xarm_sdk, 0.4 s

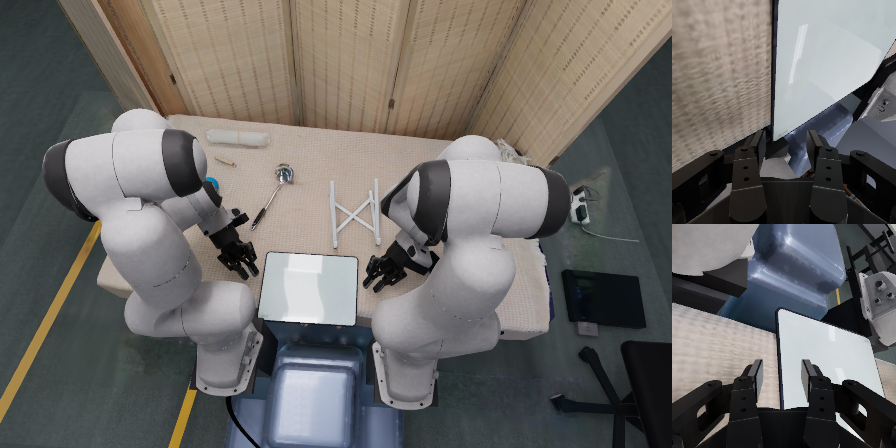R 170 -151 62, -55 54 -64, 6 79 61, 35. L 181 220 66, -60 -53 -59, 8 -78 62, 37. Camera -169 -47 1103, 46 2 -89, 6 -100 2
right.set_servo_cartesian([169.9, -151.2, 61.8, 135.9, -27.8, -160.1])
right.set_gripper_position(353)
left.set_servo_cartesian([181.3, 220.3, 66.4, 133.8, 30.9, -22.4])
left.set_gripper_position(374)

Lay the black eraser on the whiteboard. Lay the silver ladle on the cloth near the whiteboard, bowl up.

right.set_servo_cartesian([185.7, -191.1, 77.4, 143.7, -28.5, -156.4])
right.set_gripper_position(766)
left.set_servo_cartesian([239.7, 215.0, 81.9, 143.3, 29.7, -22.0])
left.set_gripper_position(382)
